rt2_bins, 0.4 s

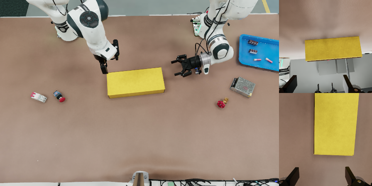R 405 -179 221, 0 -2 -100, 99 16 0, 90. L 359 224 100, 16 -94 -29, 99 14 7, 89. Camera 875 20 1044, -35 -1 -94, 0 100 -1

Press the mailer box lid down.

0 129 122 133 128 128 128 0 128 128 128 128 128 128 0
